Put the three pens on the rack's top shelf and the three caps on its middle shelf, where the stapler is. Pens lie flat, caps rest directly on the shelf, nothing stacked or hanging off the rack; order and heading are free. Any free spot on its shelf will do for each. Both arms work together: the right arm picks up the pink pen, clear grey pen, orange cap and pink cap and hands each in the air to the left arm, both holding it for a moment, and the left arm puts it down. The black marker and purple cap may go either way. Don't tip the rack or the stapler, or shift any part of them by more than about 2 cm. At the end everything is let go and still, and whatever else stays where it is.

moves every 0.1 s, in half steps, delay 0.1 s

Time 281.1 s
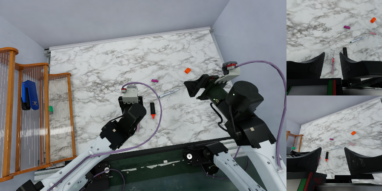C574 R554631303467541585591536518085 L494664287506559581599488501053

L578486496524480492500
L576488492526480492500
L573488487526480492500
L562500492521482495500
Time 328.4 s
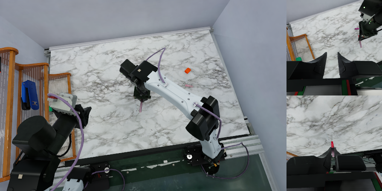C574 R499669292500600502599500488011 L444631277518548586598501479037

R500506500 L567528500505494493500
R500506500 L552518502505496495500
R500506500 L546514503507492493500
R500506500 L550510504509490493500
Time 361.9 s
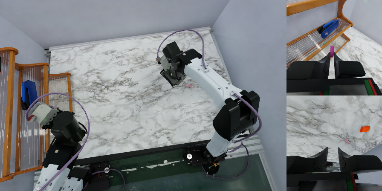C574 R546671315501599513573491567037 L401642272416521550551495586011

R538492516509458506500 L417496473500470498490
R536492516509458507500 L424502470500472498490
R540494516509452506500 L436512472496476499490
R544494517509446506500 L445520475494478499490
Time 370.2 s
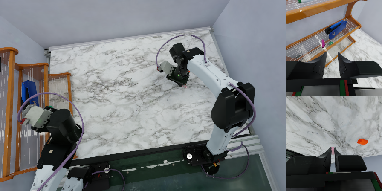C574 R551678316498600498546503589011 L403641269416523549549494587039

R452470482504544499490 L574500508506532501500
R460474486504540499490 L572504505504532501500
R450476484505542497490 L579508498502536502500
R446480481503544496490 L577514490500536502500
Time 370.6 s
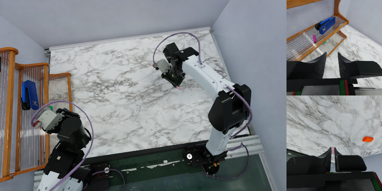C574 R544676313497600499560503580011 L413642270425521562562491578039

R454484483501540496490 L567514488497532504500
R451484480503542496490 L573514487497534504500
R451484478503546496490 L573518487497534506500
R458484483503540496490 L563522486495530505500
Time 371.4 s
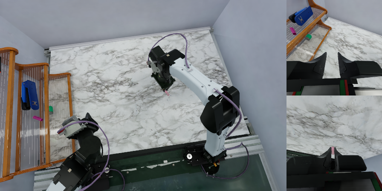C574 R527674306498600498585503553011 L437649267453521586587492549039

R449484480505546497490 L574516483499534504500
R458486483505542495490 L567512486500530502500
R452486480505544497490 L573514487500532502500
R451486478505544495490 L575514489500534502500
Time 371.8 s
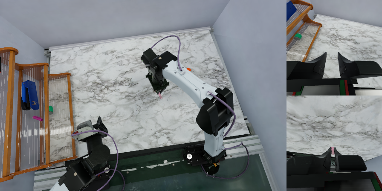C574 R519673302498600498593502537011 L447651265468522592594493534039

R458486483505540495490 L570514493500532502500
R452484480507542495490 L580516490500536502500
R451484478507544495490 L589518490500540502500
R458486481507540495490 L583514489500538500500
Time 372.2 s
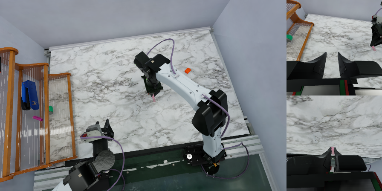C574 R511672298499600498598502520011 L457654264482522596598494520039

R455486479507542497490 L587516485500540500500
R453486478507546497490 L592512484500542498500
R460486484507542495490 L585508485500538498500
R463488488507536495490 L591512486500542498500
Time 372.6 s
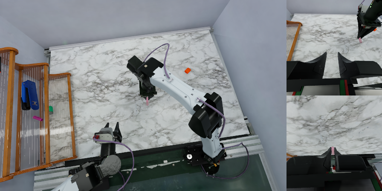C574 R504671294499600499600501502011 L469658261499523597600496502039

R471490489507532495490 L595512487500544498500
R483490493507526495490 L589512488500540498500
R492490499507518495490 L598510483500544498500
R497490504507510497490 L602506482503546496500
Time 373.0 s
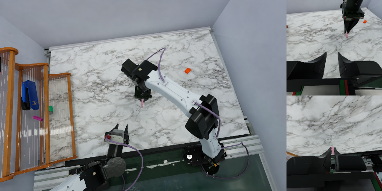C574 R499671291499600499599501490011 L479662260514525596599497486039

R503490509507506497490 L592504480503542494500
R505492509507504497490 L584502491503536496500
R505492509507502497490 L578496504503530496500
R505492509507502497490 L567494537502514498500
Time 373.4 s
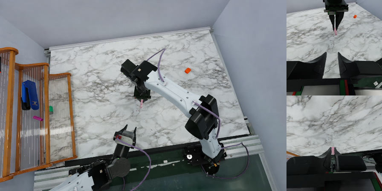C574 R499671291499600499599500488011 L489666259529527592596498471039

R505492509507502497490 L559486564500500500500
R503492507 L548470580503490496500
R501494504 L545466586505486495500
R500494500 L538474579505488495500
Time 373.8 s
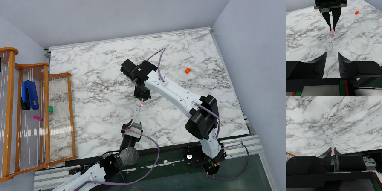C574 R500670292501600501599499487011 L494668268523530593597501476039

R498496500 L533484574503490496500
R498496498 L528482565503490496500
R498496498 L527478557505494495500
R498496498 L529478547505496495500
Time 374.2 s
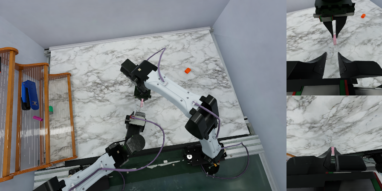C574 R500670292501600501599499487011 L495669278515531594599503483039

R498496500 L524482540505498495500
L523480536505498495500
L523478532505500495500
L525476532505500495500
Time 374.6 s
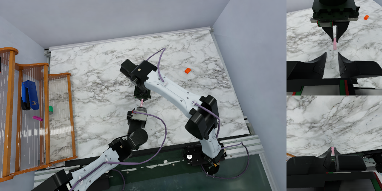C574 R500670292501600501599499487011 L496671282512532594599504486039

L525476532505500495500
L523480532505500495500
L522480526
L521480520505502497500
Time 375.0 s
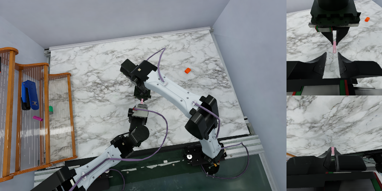C574 R500670292501600502599499487011 L496671284510532594599504488039

L522476516505504495500
L522474514505504495500
L520476513505504495500
L520476513505504495500
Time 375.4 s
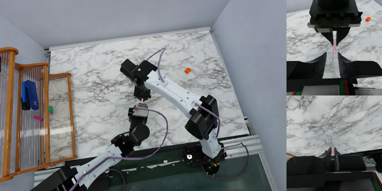C574 R500670292501600502599499487011 L497670285510531594599503488039

L519480511505504497500
L511488508
L506496503
hold
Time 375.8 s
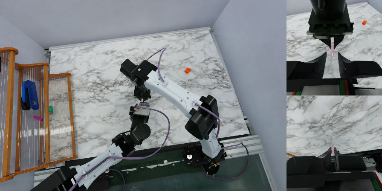C574 R500670292501600502599499487011 L499668286512529595599502487039

hold
hold
hold
L500500500500498498461
L500500500500498498461
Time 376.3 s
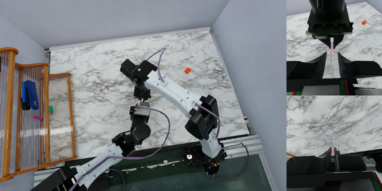C574 R500670292501600502599499487011 L499668286512529595599502486026

L500500500500498498475
L498500500500498500490
L498500500500498500490
L498500500500498500490
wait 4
R500500498500500500540
R500500498500500500540
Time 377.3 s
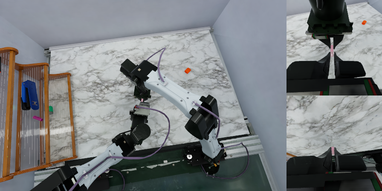C574 R499670292501600502599499487015 L499668286512529595599502487011

R500500498500500500536
hold
hold
hold
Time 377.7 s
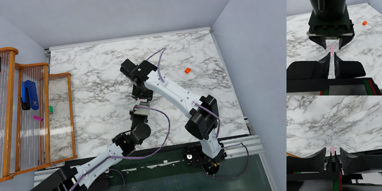C574 R499670292501600502599499487051 L499668287511529595599502488011

hold
R502488511504502503500 L499502482
R504476523507504507500 L497502467
R514464543509510509500 L491496442
R521454562512516512500 L483492418
R528460567510518512500 L452480422498490500490
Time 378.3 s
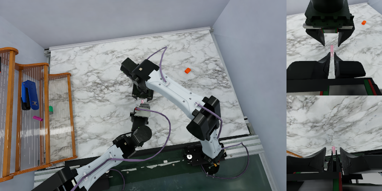C574 R500666295498600504599503485051 L499667281512529595599502487011

R533470560509518507500 L423474439500480500490
R533480546505514505500 L402476456500470500490
R528492541506512503500 L388488466499466504490
R527500545506512501500 L383496473499464508490
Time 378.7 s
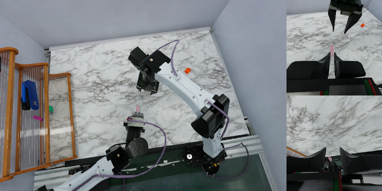C574 R505662302495600508597507477051 L491660274504526596600497496011

R532504552506512501500 L380500477499464508490
R526506543504510501500 L406508481496472510490
R536510556506512499500 L401506486496470510490
R544514568508514499500 L397504488496468510490
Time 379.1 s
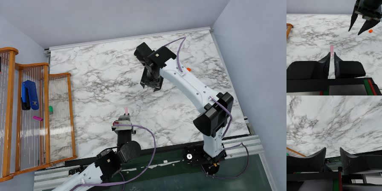C574 R509662306496600508596507472051 L479656272492525597599496510011

R556516584510518500500 L383500488499464508490
R547516574510514500500 L403502487499472508490
R551520575511514498500 L403504485498472510490
R551524575511514498500 L402506482496470512490
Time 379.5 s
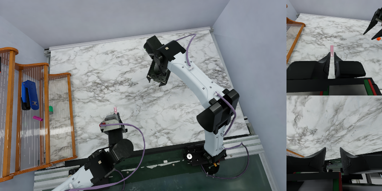C574 R518662315496599511593508463051 L468652272479523595597494523011

R560528582511516496500 L386504480496466512490
R550528571509514495500 L406506481496472510490
R557532574509516495500 L406506481494472509490
R560536572507514493500 L404510481494472509490
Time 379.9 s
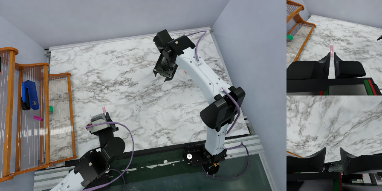C574 R525662322497599515590509457051 L456649272466522592593492536011

R569542576507516493500 L389506483494466509490
R558542566505514493500 L412506482494474509490
R567546565505514493500 L414506480494474509490
R569548564506514491500 L412508478492474511490
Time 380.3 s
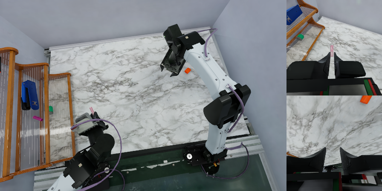C574 R534663329498598517586510450051 L443647271454521586587491549011

R576548569506516491500 L396502478493468509490
R565548561504514490500 L419504477493476509490
R572550560504516490500 L423506478491476509490
R574548558506514491500 L422506482489476508490
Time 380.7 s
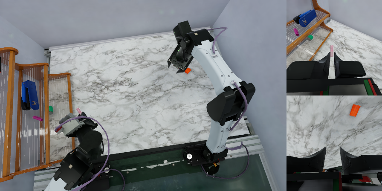C574 R544665335501598519582510444051 L431644270442519579578488561011

R584546560506516491500 L404502483489470508490
R573544552505514493500 L428502485489480506490
R579548549504516490500 L435496488491484505490
R581550549502514490500 L437490490493484503490
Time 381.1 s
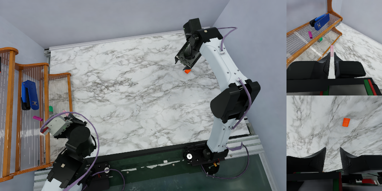C574 R554665341504597522578511438051 L418643268429520568567490573011

R590554549502516490500 L417484489493478503490
R578554543502514490500 L440482495498486502490
R576564542500514490500 L445482491500486500490
R571576539496512489500 L442484485500484500490
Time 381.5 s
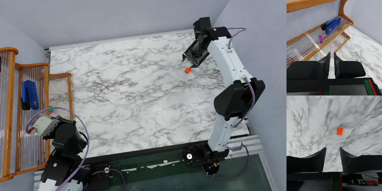C574 R564667345507597523573511432051 L406642265420520557556492582011

R571592538491512491500 L429486477500476502490
R560596532489510490500 L430492471498474502490
R545586525491506493500 L444498473496480501490
R527570520495502493500 L455504477494484501490
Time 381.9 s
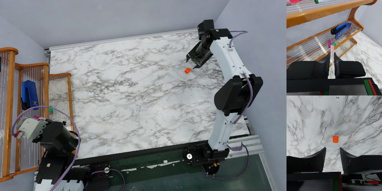C574 R571676347510598517570505428051 L395641260412520542542492591011

R515558521497500493500 L462506482494488501490
R515554521497500493500 L472506487494490501490
R516552517497500493500 L477510490492494499490
R516548515497500493500 L483512491492496499490
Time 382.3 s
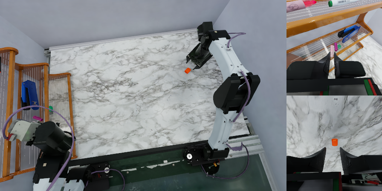C574 R571679348510598516570505429051 L390642257408521534534494594011

R514542512497502493500 L485512492492496499490
R514540512499502494500 L487512492492498499490
R516540513499502494500 L487514492492498499490
R514540512 L487516490492498499490
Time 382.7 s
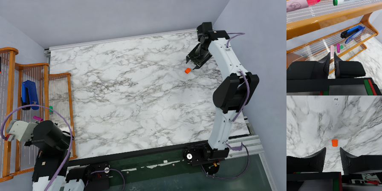C574 R572680348510598517570505429051 L387643255407522530530495595011

R513538510 L491514493492500499490
R511528506 L494514497492502499490
R510510504 L498514500492502499490
R507494505 L500514500492504499490
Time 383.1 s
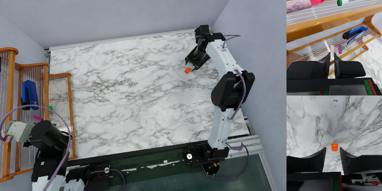C574 R573686349513598514570501428051 L386643254407522529528495596011

R506490503 L500512500492504499490
R502490502 L500508498494504499490
R498490502 L500508498494502499490
R498490500 L498508498
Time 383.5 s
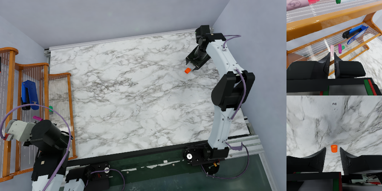C574 R573686349513598515569502428051 L386644255407523529529497596011

R498490500 L500506498
R498490500 L500506498
R498490500 L500506498
R498492500 L500506498
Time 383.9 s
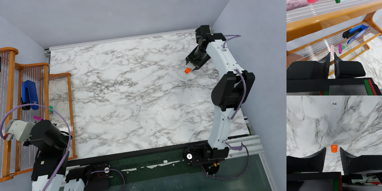C574 R573686349513598515569502428051 L386644255407524529529498596011

R498492500 L500506498
R498492500 L500506498
R498492500 L500506498
R498492500 L500506498
R498492500 L501504496
R498492500 L501504496
R498492500
R498494500
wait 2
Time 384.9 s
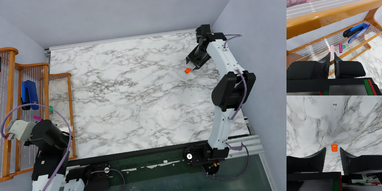C574 R573684349513598516569502428051 L386645254407524529529499596011

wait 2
R499512496494500501500 L500502500
R497520493492500501500 L500506500498500500490
R497528491490498500500 L500508500
R498538488488498500500 L500504502
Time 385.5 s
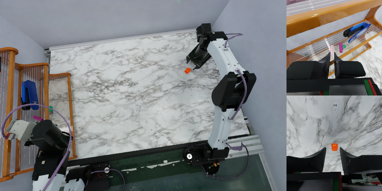C574 R573682350513598516569503428051 L386646254407524529529499596011

R496548485488498500500 L500506502498500500490
R496552487488500500500 L499508504
R496558487488500500500 L499510504496500499490
R496564487486500500500 L499510504
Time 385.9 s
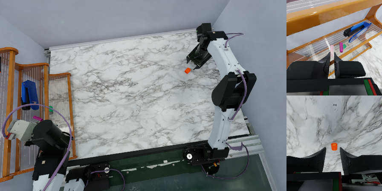C574 R574682349513598516570502428051 L386647254407525528529501596011

R496566487486500500500 L499506504
R496566487486500500500 L499504504
R496562487488500500500 L499502504
R496556489488500500500 L499502504
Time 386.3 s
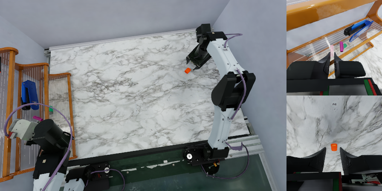C574 R574684349513598514570501428051 L386647254407525528529502596011

R498556489490500500500 L499500504
R498552489490500500500 L499500504
R497536491494500501500 L499500504
R497516495
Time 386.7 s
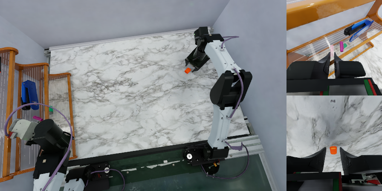C574 R574690348513599510570498428051 L386647254407525528529502596011

hold
hold
hold
hold
